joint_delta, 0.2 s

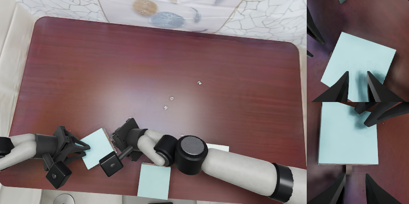R joints -33 21 -77 -95 -17 11 -30, 333 161 57, 4 70 -72, 81 39 43, 25. L joints -12 72 -33 -89 -10 -58 -56, 305 251 64, -19 -63 -75, -74 60 -31, 23. Camera 347 67 590, 17 -5 -98, -6 -100 4

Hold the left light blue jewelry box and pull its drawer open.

R507491509523502471492501 L506496503504496495505501
